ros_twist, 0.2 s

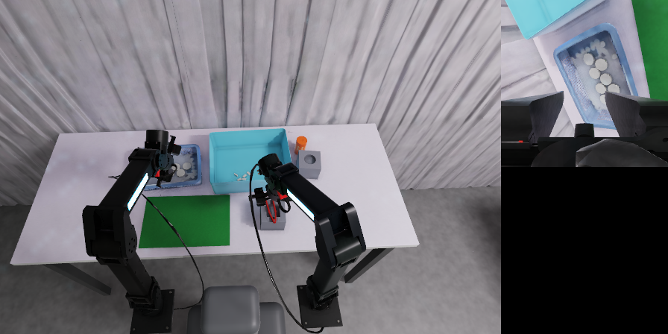R 315 -130 163, 22 4 -97, -15 99 1, 53. L 445 215 216, 54 -4 -84, -79 32 -53, 51. Camera -165 -30 1096, 55 -3 -83, -3 -100 1

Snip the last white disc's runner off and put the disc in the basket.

right_twist: {linear: {x: 0.000, y: 0.000, z: 0.000}, angular: {x: 0.00, y: 0.00, z: 0.00}}
right_gripper: {position: 0.054}
left_twist: {linear: {x: -0.001, y: -0.001, z: 0.000}, angular: {x: 0.00, y: 0.00, z: 0.00}}
left_gripper: {position: 0.052}
